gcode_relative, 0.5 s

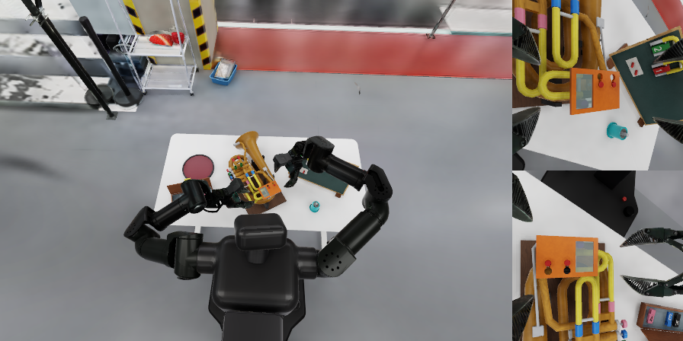R 425 -90 239, -20 36 -91, 87 50 1, 85. L 355 48 180, 35 -62 -71, -87 -49 0, 55. Camera -147 -10 1415, 47 3 -88, 5 -100 -1

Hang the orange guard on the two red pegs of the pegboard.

T1 G91 G1 X-3.8 Y6.1 Z-16.7 A0.1 B0.3 C0.0 S85.2
T2 G91 G1 X0.0 Y0.0 Z0.0 A0.0 B0.0 C0.0 S55.7
